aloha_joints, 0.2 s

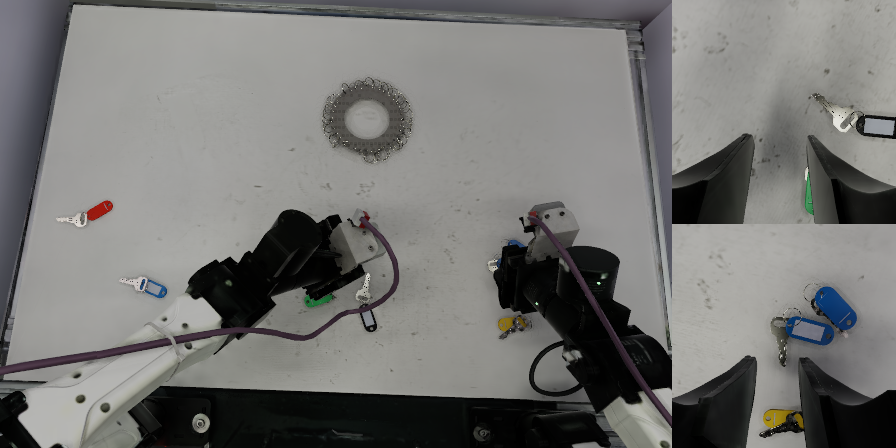R joints 9 60 31 -23 -2 -3, 250 -262 72, 61 13 -78, 21 -98 1, 30. L joints -43 91 47 1 17 13, 261 9 71, 31 -68 -67, -90 -43 2, 41. Camera 158 17 767, 22 0 -97, 4 -100 1
[-0.755, 1.590, 0.816, 0.011, 0.299, 0.227, 0.46, 0.159, 1.048, 0.534, -0.404, -0.032, -0.049, 0.34]

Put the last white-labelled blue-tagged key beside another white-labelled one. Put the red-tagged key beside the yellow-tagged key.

[-0.630, 1.501, 0.750, -0.029, 0.398, 0.335, 0.48, 0.151, 1.062, 0.529, -0.405, -0.034, -0.043, 0.34]
